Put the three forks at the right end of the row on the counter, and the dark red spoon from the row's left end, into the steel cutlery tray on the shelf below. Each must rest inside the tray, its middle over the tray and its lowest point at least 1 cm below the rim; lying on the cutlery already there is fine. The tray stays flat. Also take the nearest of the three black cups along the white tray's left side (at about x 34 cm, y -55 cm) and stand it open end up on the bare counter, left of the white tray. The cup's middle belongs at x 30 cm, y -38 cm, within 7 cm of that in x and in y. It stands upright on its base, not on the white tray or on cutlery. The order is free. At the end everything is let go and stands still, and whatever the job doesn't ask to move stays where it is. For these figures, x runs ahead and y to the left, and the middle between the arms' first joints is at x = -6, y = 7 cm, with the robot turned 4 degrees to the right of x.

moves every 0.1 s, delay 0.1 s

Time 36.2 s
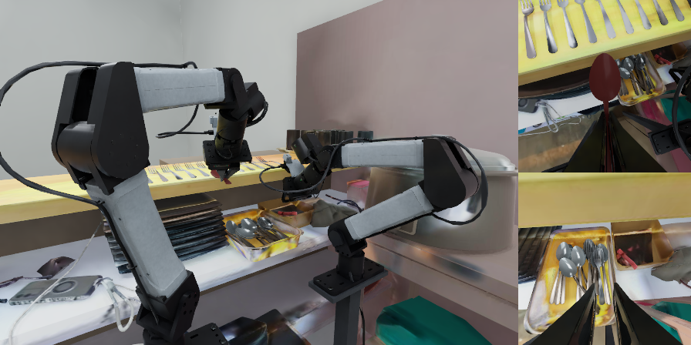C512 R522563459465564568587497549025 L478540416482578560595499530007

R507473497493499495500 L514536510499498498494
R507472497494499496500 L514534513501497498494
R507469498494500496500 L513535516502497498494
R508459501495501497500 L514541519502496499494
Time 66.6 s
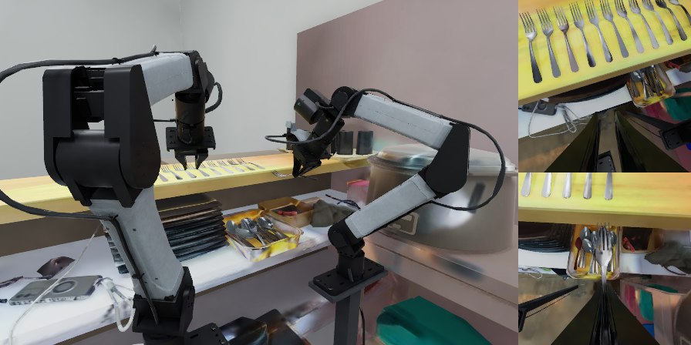C512 R526543441465579550579496561007 L459531414485579560596497528024

R492531505501502501495
R484531509504502503495
R480539511504503503495
R485530510504504503495
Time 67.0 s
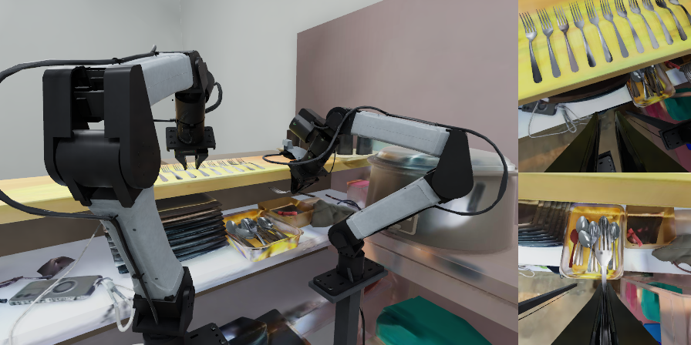C512 R524555441467581549579495562007 L459531414485579560596497528024

R480523514507505506495
R474521517510505508495
R469528518510505508495
R475521516509506507495
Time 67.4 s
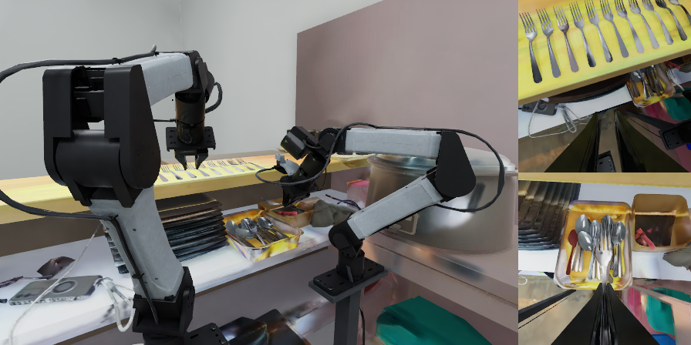C512 R518565443465578552579495561007 L459531414485579560596497528024

R473519518509507508495
R470518519511507510495
R467524520511506510495
R474519517509506508495
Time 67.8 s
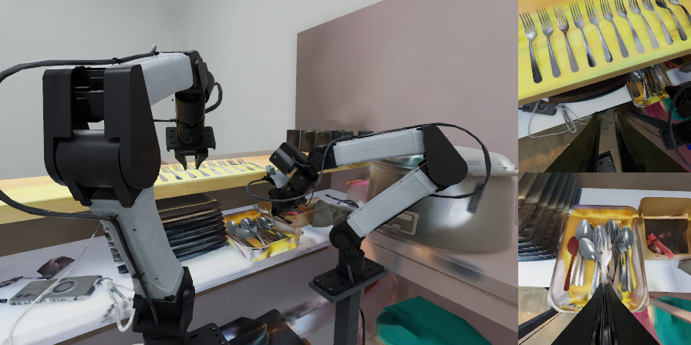C512 R510573447463573558581494559007 L459531414485579560596497528024

R475514518509506509495
R476510518509505510495
R478514517509504509495
R482514514507504507495
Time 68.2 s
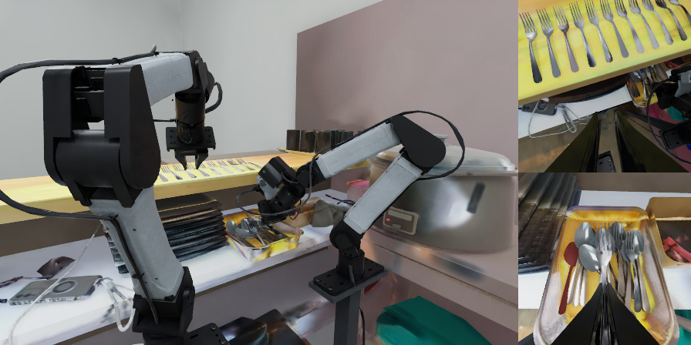C512 R503581451463569563583494556007 L459531414485579560596497528024

R486510512506503507495
R489506511505502506495
R494507510504502505495
R497508508503502503495
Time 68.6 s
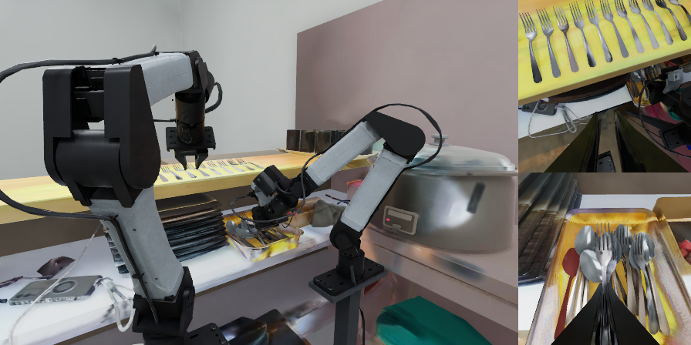C512 R498585453461565565584495555007 L459531414485579560596497528024

R500510507502502501495
R501510506
R501511506
R502511505
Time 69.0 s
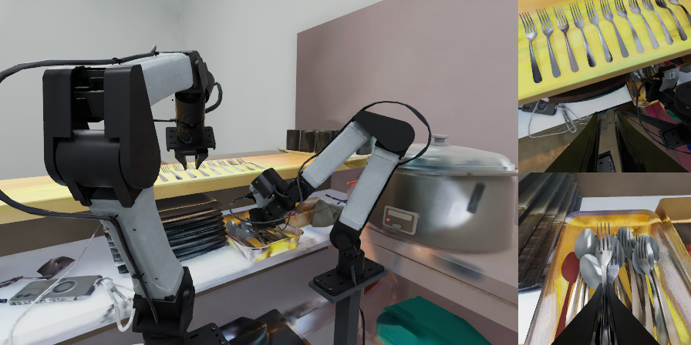C512 R496587455460563567584497554007 L459531414485579560596497528024

R503509503
R504507501
R505507500
R506508500
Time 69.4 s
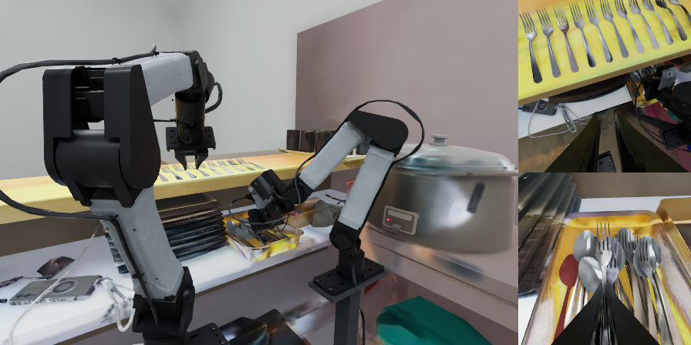C512 R495588456460562567584497554007 L459531414485579560596497528024

R506508499
R507508499
R505507499
R504505500
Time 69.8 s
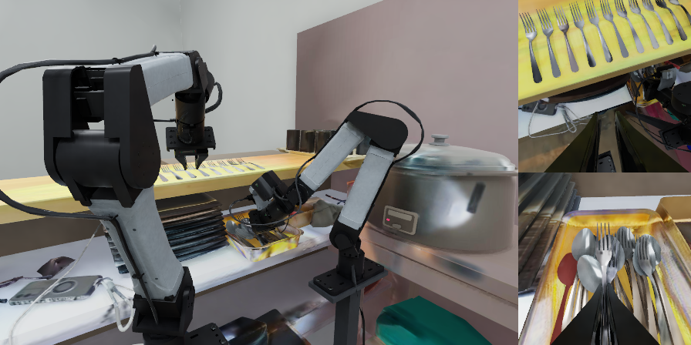C512 R496589456460562567584496553007 L459531414485579560596497528024

R501502501
hold
hold
hold
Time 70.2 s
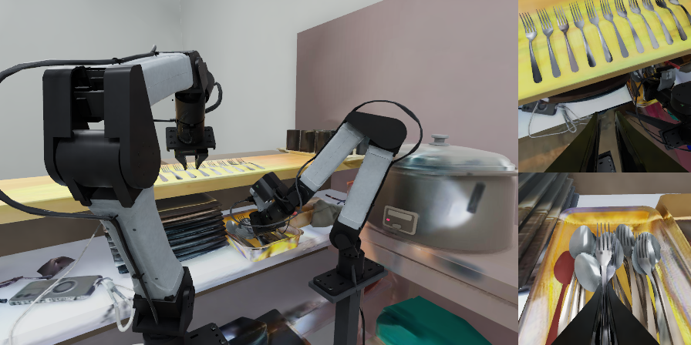C512 R497590456461563567584496553007 L459531414485579560596497528024

hold
R501500500500500500520
R501500500500500500520
R500500500500500500515
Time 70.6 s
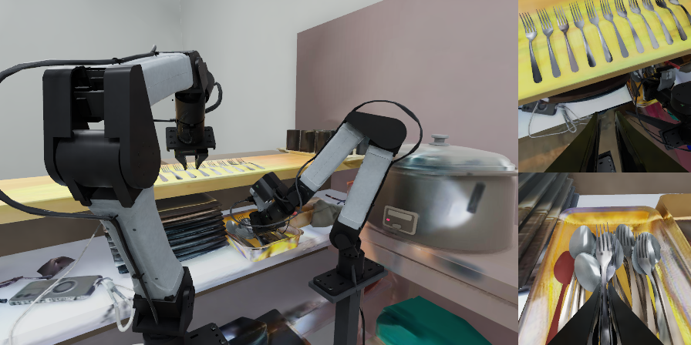C512 R497590456461563567585496553017 L459531414485579560596497528024

hold
hold
hold
R507491494
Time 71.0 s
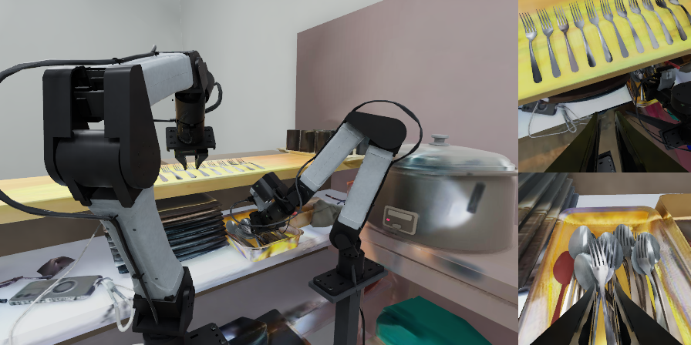C512 R497590456461563567585496553025 L459531414485579560596497528024

R513481488499500499500
R523468480497500498500
R531461474495500495500
R535455477494502493500
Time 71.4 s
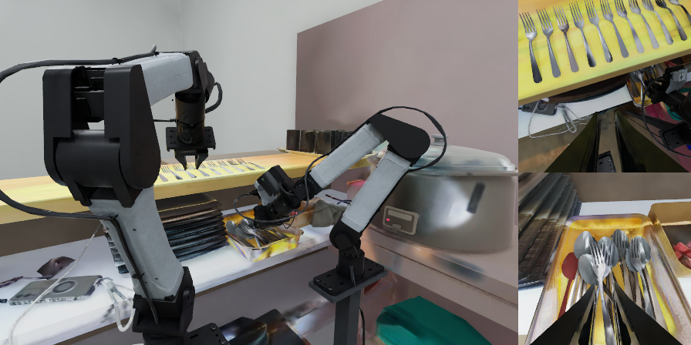C512 R500582453458561567584498554025 L459531414485579560596497528024

R538451482494504492500
R538450495495507491500
R537449503496509491500
R534445511497511492500
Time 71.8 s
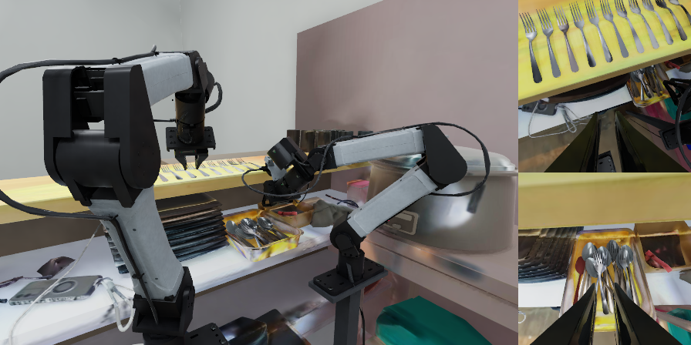C512 R507563450459562567585500553025 L459531414485579560596497528024

R531442513498511493500
R530443516498510494500
R531444518498509495500
R537453526501510496500
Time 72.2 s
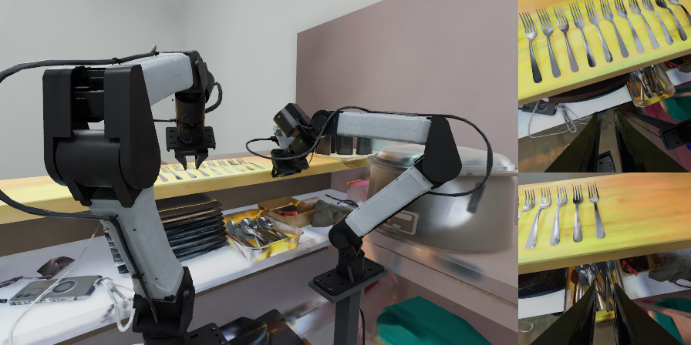C512 R515541456469562572592499540025 L459531414485579560596497528024

R539460532503509497500
R535477532504506497500
R528485530505503498500
R520486529507501500500
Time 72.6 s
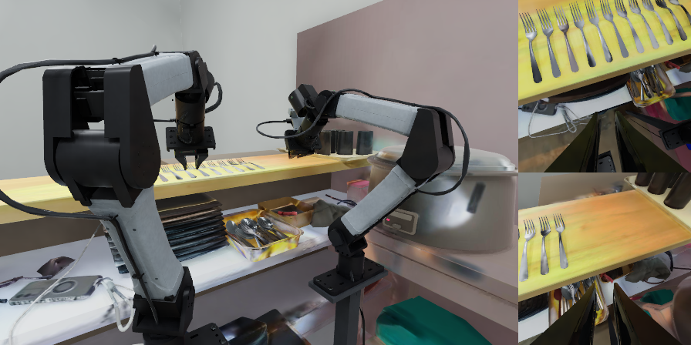C512 R529531468484561578597495524025 L459531414485579560596497528024

R509486522507498501500
R509488525507499501500
R512488528508500502500
R519489535509503502500
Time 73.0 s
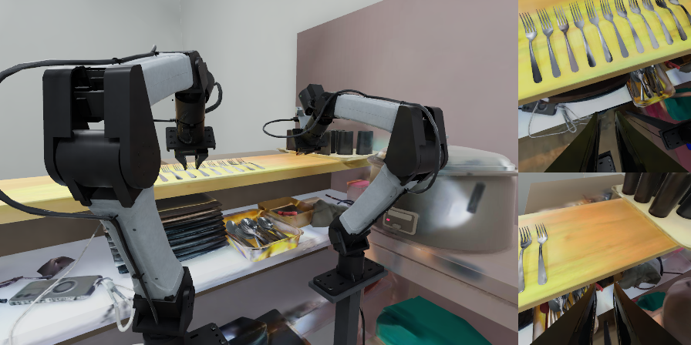C512 R536529476488557581598494519025 L459531414485579560596497528024

R512491526508501502500
R510490527508500502500
R512488529509501502500
R519487536510503502500
